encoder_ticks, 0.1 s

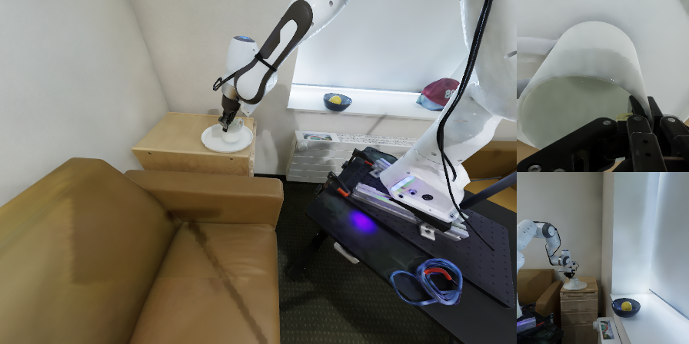R joints 19 43 5 -102 -4 161 -2, 664 293 284, 25 14 -96, -45 89 1, 8. Camera 95 635 674, 49 -50 -72, -67 -74 6
2266,2539,2100,893,2001,3884,2020,8

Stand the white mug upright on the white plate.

2289,2568,2075,937,1988,3904,2041,0
